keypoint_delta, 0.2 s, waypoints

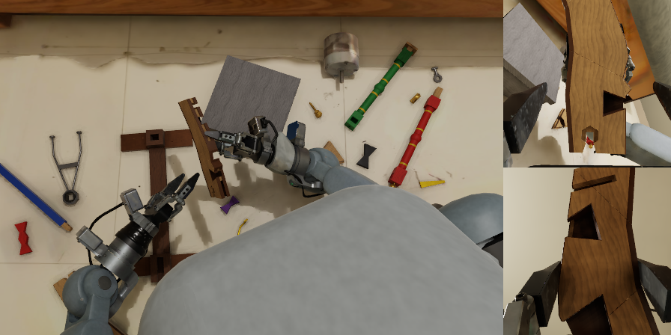R -102 909 266, -90 -41 12, -42 91 1, 63. L -130 907 183, 59 17 79, 47 -87 -16, 88. Camera 1203, 0 98 22, 100 0 0

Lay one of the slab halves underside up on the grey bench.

R500500500483537500517462500 L512503516495508504503494499
